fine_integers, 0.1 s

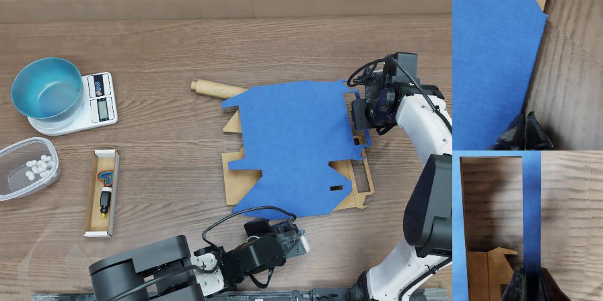R 416 -302 75, 32 3 -95, 8 -100 -1, 9. L 172 -104 26, 53 -64 -55, -84 -35 -40, 0. Camera 26 22 900, 36 0 -93, -2 -100 -1
41574,-30246,7503,-30765,-1229,-5130,916,17221,-10431,2552,20202,-16716,13826,0

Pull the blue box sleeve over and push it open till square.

41549,-30253,7500,-30765,-1225,-5126,0,17720,-10161,1300,20136,-16801,13779,0
